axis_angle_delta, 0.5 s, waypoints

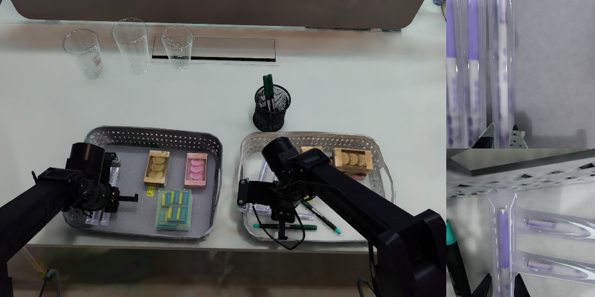R 329 -116 21, 1 13 -99, 100 -9 0, 16. L 342 275 18, 27 -1 -96, -4 -100 0, 15. Camera 16 5 870, 49 0 -87, 3 -100 1

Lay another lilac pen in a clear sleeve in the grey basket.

right position: 0.0 -0.2 2.1; rotation: 0.72 0.61 0.34 0.3; gripper: 1.5
left position: 0.0 -0.1 2.7; rotation: 0.19 0.19 -0.96 0.5; gripper: 1.5
